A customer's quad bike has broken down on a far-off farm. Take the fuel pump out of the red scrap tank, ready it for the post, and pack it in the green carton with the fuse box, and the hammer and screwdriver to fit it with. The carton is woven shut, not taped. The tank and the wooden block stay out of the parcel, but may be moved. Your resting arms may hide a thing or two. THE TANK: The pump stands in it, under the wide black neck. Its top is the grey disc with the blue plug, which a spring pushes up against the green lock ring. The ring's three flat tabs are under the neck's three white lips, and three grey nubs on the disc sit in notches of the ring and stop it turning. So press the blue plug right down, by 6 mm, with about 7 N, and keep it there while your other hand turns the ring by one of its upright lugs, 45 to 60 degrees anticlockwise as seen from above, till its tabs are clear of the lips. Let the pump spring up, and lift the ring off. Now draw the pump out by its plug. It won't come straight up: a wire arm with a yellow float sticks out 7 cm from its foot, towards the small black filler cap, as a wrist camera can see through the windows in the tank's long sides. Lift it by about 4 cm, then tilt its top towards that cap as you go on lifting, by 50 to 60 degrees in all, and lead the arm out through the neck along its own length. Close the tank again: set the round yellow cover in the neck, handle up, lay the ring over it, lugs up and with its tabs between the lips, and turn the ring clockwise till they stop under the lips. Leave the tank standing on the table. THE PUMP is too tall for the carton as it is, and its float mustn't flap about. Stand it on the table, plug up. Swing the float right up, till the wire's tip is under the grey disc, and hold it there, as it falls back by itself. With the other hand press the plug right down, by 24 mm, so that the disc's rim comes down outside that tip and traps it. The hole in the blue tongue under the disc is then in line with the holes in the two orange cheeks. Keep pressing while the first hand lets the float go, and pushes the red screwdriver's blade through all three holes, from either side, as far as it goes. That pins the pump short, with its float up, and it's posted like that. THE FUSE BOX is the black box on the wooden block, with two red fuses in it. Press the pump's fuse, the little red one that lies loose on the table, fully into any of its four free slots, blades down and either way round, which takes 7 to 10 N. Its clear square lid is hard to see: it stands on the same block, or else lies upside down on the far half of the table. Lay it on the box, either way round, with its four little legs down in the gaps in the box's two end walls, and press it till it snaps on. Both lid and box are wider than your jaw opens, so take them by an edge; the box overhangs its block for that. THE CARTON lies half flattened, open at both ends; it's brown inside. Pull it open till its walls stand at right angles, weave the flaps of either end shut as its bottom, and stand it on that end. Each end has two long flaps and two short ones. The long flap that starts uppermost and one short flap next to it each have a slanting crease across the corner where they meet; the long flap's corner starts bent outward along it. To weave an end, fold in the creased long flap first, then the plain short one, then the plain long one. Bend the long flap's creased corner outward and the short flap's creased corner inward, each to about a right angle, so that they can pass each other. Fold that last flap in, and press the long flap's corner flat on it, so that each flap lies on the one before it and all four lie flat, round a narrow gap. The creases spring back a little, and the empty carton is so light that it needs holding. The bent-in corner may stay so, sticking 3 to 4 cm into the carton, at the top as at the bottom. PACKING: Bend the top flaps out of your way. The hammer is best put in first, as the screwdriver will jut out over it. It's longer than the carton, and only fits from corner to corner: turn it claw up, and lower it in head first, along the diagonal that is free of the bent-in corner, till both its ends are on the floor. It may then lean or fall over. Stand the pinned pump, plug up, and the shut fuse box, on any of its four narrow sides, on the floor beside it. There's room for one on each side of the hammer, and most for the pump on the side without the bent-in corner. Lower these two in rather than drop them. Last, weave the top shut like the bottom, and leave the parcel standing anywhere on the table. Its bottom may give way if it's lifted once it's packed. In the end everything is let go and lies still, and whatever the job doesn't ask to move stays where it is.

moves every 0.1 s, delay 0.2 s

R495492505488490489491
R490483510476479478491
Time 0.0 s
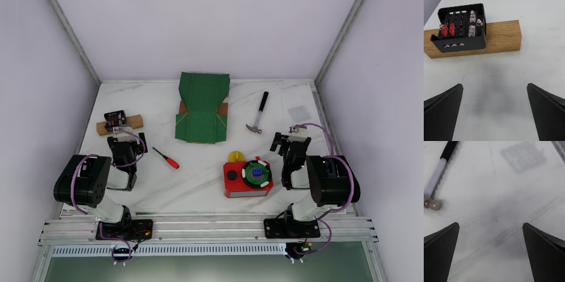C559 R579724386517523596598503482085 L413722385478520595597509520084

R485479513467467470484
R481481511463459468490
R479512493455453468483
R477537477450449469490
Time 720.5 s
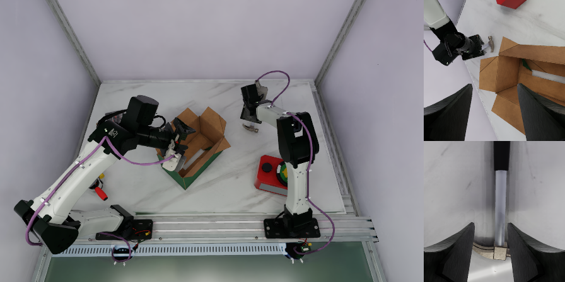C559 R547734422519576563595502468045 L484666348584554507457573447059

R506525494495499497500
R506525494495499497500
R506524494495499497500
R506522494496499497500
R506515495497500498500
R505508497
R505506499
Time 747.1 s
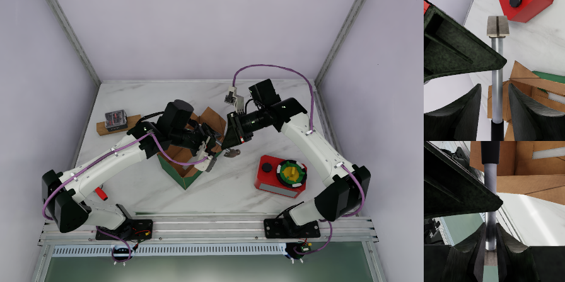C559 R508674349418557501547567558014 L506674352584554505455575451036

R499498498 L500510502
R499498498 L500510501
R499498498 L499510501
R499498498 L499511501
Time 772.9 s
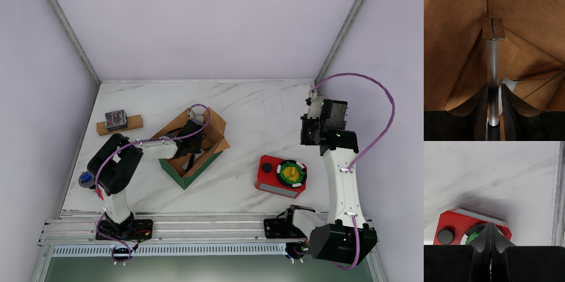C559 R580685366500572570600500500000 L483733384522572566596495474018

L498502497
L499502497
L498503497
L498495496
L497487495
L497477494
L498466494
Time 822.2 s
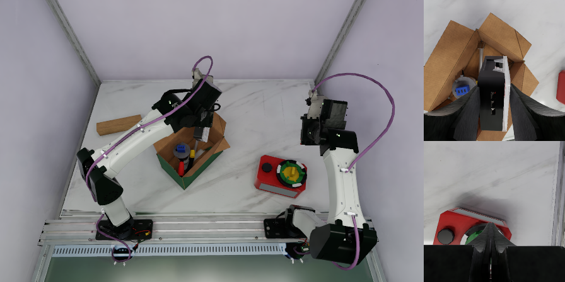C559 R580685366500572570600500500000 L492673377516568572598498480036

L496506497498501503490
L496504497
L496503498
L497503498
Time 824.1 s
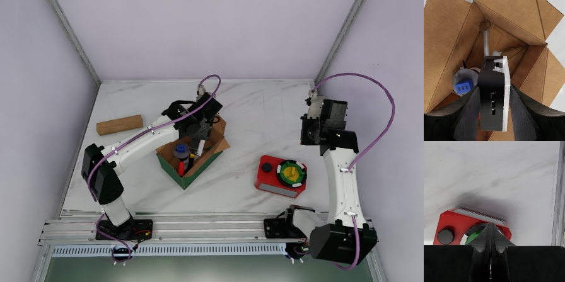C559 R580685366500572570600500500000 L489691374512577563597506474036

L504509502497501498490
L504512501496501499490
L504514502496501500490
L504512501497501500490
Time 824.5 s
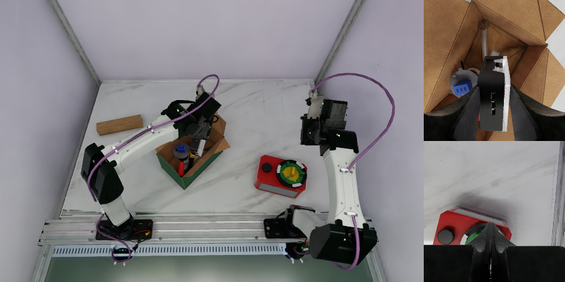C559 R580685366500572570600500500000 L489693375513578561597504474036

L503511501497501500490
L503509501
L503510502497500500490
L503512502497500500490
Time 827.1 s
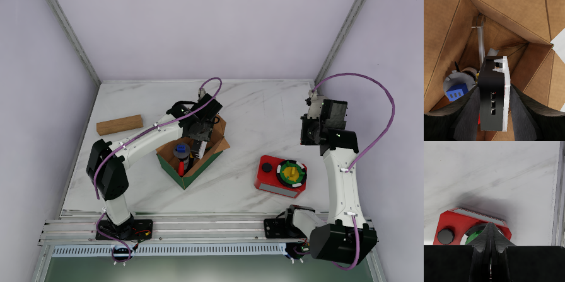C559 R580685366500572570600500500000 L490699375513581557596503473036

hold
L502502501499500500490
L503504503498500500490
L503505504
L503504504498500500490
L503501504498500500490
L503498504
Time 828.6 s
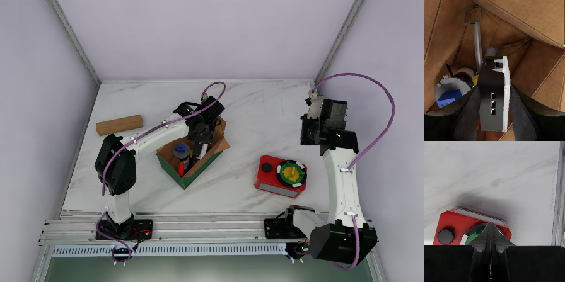C559 R580685366500572570600500500000 L490708376510586550596504473036

L503497503
L503499503499500500490
L502499504498500500490
L502498504
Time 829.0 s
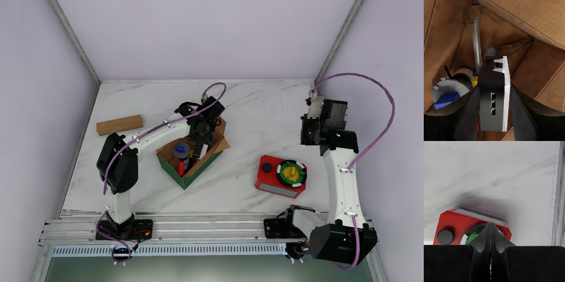C559 R580685366500572570600500500000 L490710376510587548596504473036

L502498504
L502498503
L502497503500500499490
L502500503
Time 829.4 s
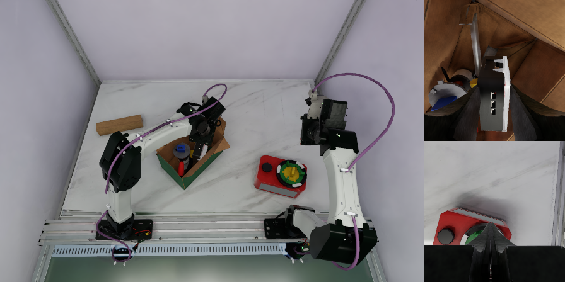C559 R580685366500572570600500500000 L490712377509589546596504473036

L501503502499500499490
L501503502
L501505501498500500490
L500508500
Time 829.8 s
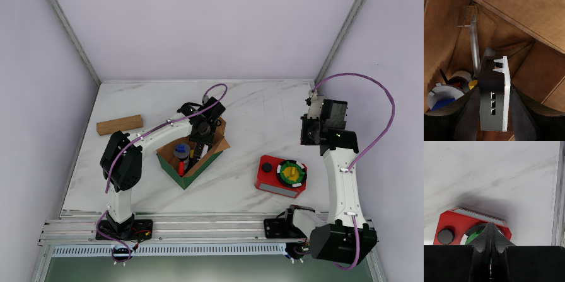C559 R580685366500572570600500500000 L491713377510588546596503473036

L499509500
L499508500
L498507500
L498507499498500501490
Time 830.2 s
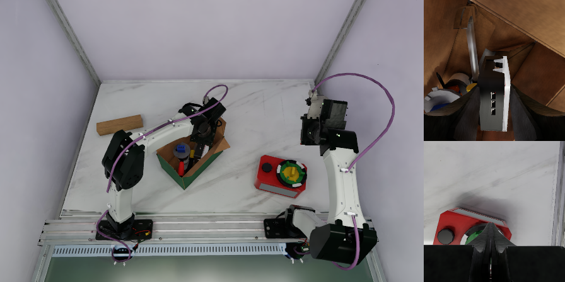C559 R580685366500572570600500500000 L491715378510589545596503473036

L498508499
L498509499
L499508499
L498509499
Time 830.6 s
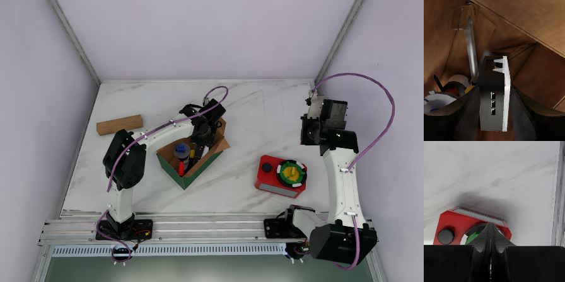C559 R580685366500572570600500500000 L491718378509589544596503473036

L499509499
L498509499
L498506499
L499504499
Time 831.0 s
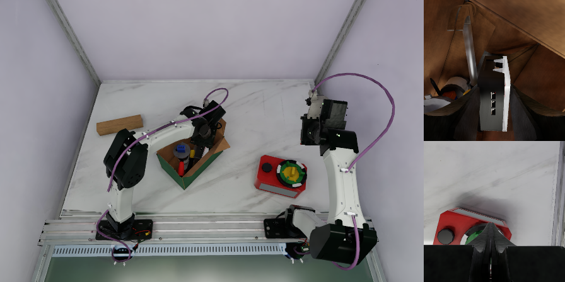C559 R580685366500572570600500500000 L491720378509589544596503473036

L499502498
L499502498
L499502498
L499502498
L499502498
L499502498
L500502498
L499502498
L499502498
L499502498
L500502498
L500502498
L500502498
L500502498
L500502498
L500502498
L500502498
L500501498
L499501499
L499501499
L499502498
L500501498
L500501498
L500501499
hold
L500500500
L500500500500500500490
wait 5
L500500500500500500504
hold
hold
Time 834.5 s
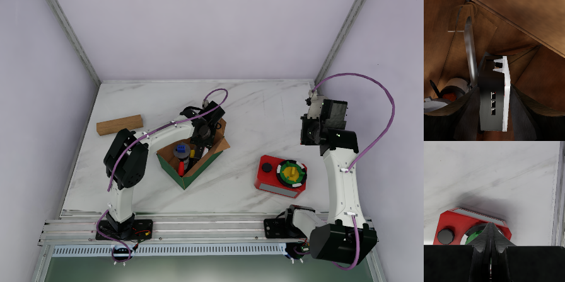C559 R580685366500572570600500500000 L491721378509590544596503474036

hold
hold
L500500500500500500514
L500500500500500500509
L500499500500500500507
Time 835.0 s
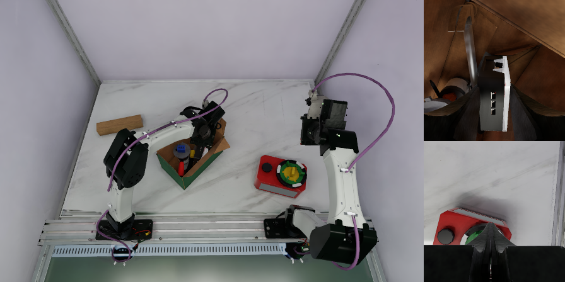C559 R580685366500572570600500500000 L491721378509590544596503474037

L502500499
L502500499
hold
L502499499
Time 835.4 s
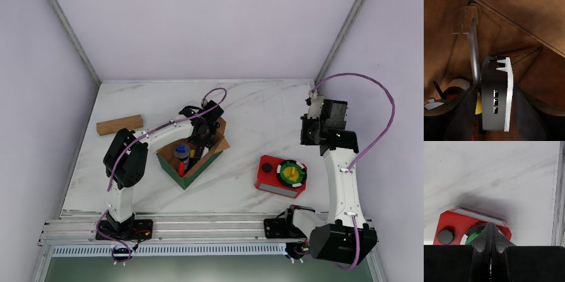C559 R580685366500572570600500500000 L490721379509590544597503474045

L502492499
L502486499
L502477499501500500500
L502468500503500499500
R473502502499490500500 L502451501509500498500
R446505504498480500500 L500438502514499497500
R422508506497472499500 L498423502520499496500
R417510507496470499500 L498409505525498495500
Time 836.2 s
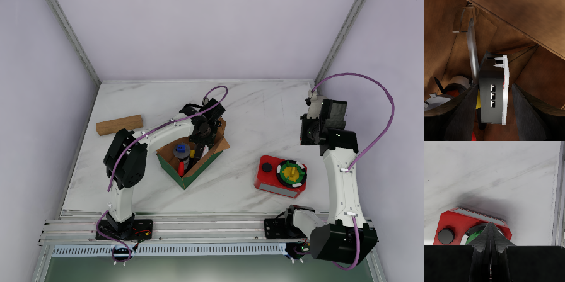C559 R577685366497572570600500504000 L491717378509589544596504473045

R421509509496473499500 L496405509526498493500
R423505512498474499500 L495407510525498492500
R421499515501474499500 L494431520511502482460
R419496516502473500500 L496452529498506473460
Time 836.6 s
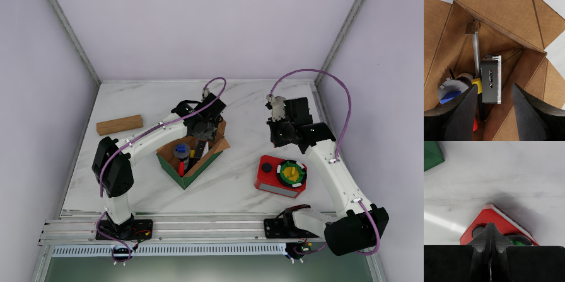C559 R550691365474577558592501540000 L493698378515580559596503473045

R422496515503473500500 L502469539489515460467
R425497514502473501500 L506475547486520450500
R448495510503481502500 L517483537490524453500
R470493506503488502500 L527492524494525459500
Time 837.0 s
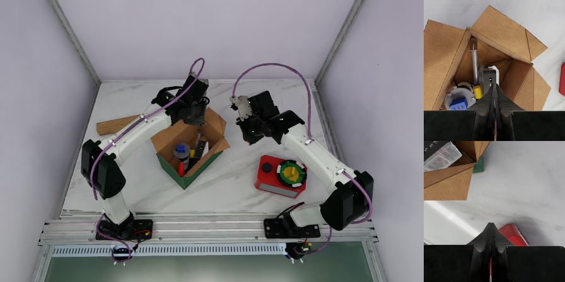C559 R526693368461579546577501564000 L489688387534575557594479472000

R488491503503494502500 L527506507499521472500
R493489502503496503500 L525515497502517481500
R494489503503497503500 L516507497504511489500
R495490503503497503500 L511495502506507492500
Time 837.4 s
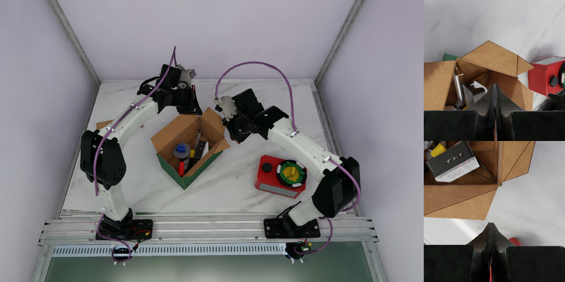C559 R517694369456580541569501572000 L490692396564564542576446465000

R494490502503497503500 L509485505507505494500
R494490502503497503500 L505486505506503495500
R494490502503498502500 L503489503505503497500
R495490502503498502500 L503490502504502497500
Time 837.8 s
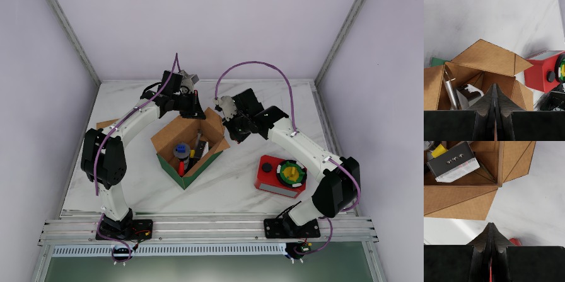C559 R517694369456580541569500573000 L493694395570560539571442461000

R495490502502498502500 L503491501504502498500
R496490503502498502500 L502491501504502498500
R496490503502498502500 L501491502503502498500
R496491502502498502500 L501491502503502498500
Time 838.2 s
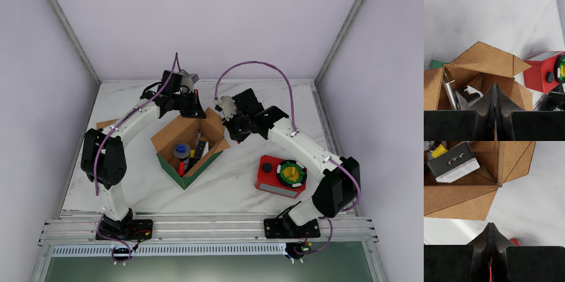C559 R517694370456579542569500573000 L493694395571559539571442460000

R495492502502498502500 L501491502503502498500
R496492502502498502500 L502491501503502498500
R496492502502498502500 L502491501503502498500
R496492502502498502500 L502491501503502498500
R495492501502498502500 L501491501503502498500
R495492502502498502500 L501491502503502498500
R496492502502498502500 L501492501503502498500
R496492502502498502500 L502492501503502498500
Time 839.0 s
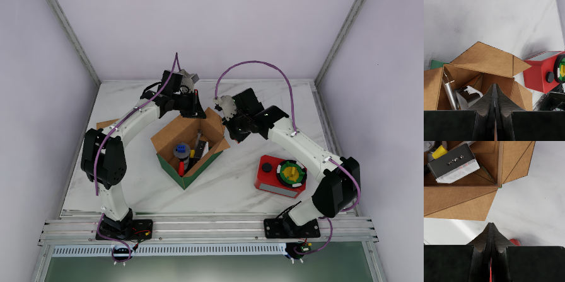C559 R517694370456579542569500573000 L494694395571559539570442460000

R496492502502498502500 L502492501503502498500
R496492502502498502500 L502492501503502498500
R496492502502498502500 L502492501503502498500
R496492502502498502500 L502492502504502498500
R496492502502498502500 L502492502504502498500
R496492502502499502500 L501493501503501499500
R496493501 L501494501
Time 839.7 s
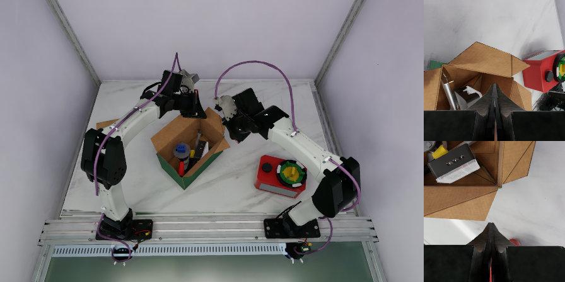C559 R517694370455579542568500573000 L494694395572558539570441459000

R498496501 L500494500
R499497500 L500494501
R499497501 L500494501
R497510497 L504498504
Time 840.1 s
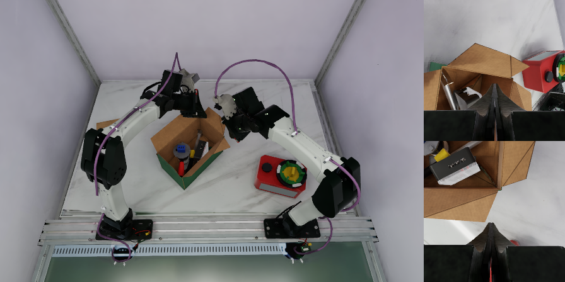C559 R516692370454578542568500573000 L494693395572557539569441458000

R495523493501499501500 L508503507
R493534490 L511507511
R493540486 L513510514
R491533490 L513506514
R490526495 L513500514504499498500
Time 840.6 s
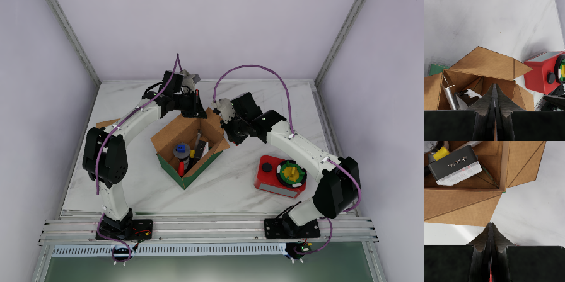C559 R515699369454578541566500575000 L495696397572558538570441458000

R490521498502503502500 L512493515505498498500
R491520498501503501500 L511490516505498497500
R494517498500503500500 L509489514504498498500
R497515498499503499500 L506490512504497498500
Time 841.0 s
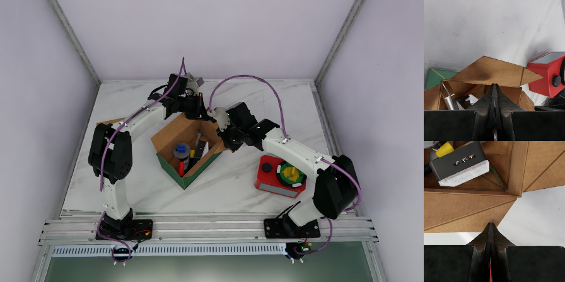C559 R511705367452577541565500576000 L498701398572559537569441458000

R500515498498503499500 L504489509503497499500
R502516497497503498500 L504489508503497499500
R513506494497503498500 L503489507502498499500
R524496492497503498500 L503489507502498499500
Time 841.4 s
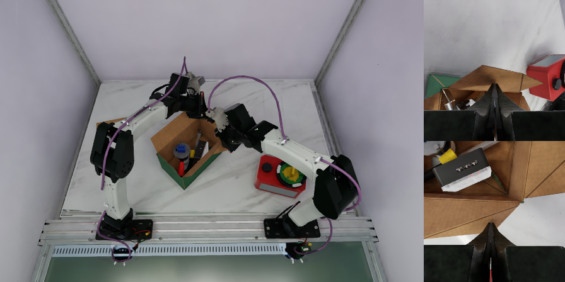C559 R510705367450575543565499576000 L499701399572558538569442457000

R525486503495507503500 L503489507502498499500
R522475512494510508500 L503490507502497499500
R514472530493515516500 L502491506502497499500
R505472541492518523500 L502491506502497499500
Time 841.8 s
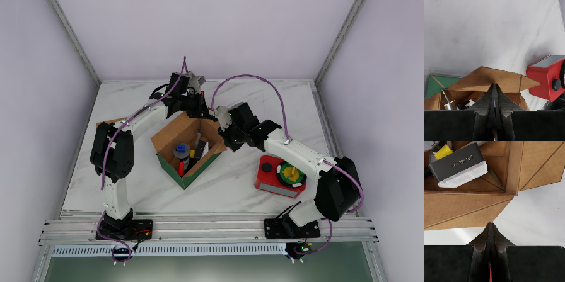C559 R514703368451576543567501574000 L499701400573558538569442457000

R502480547489520527500 L502491506502498499500
R499486551487521529500 L502491506502498499500
R496494543489517526500 L502491506502498499500
R493497536492514524500 L502491506502498499500
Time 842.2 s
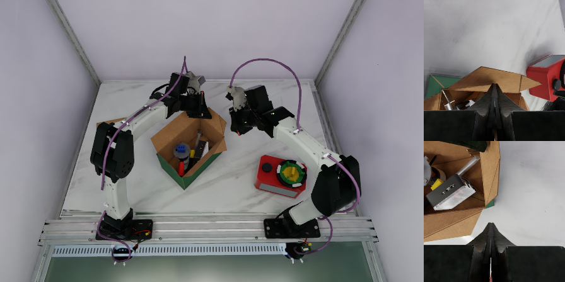C559 R518694382446568550578518560000 L499701400572558538569442457000

R491512520495509517500 L502491506502498499500
R492525511497505512500 L502492506502498499500
R494527503497503507500 L502492506502498499500
R497525499496502504500 L502492506502498499500
